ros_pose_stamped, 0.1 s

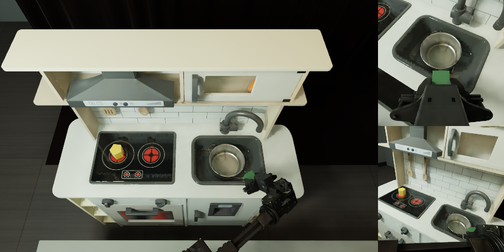R 260 -193 70, 56 30 -77, 46 -89 -2, 26. Camera 0 0 837, 51 -2 -86, -3 -100 0
pose: {position: {x: 0.2596, y: -0.1928, z: 0.0695}, orientation: {x: -0.915, y: -0.221, z: -0.326, w: 0.087}}
gripper: {position: 0.0259}

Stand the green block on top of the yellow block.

pose: {position: {x: 0.2681, y: -0.1690, z: 0.0721}, orientation: {x: -0.912, y: -0.222, z: -0.334, w: 0.087}}
gripper: {position: 0.0186}
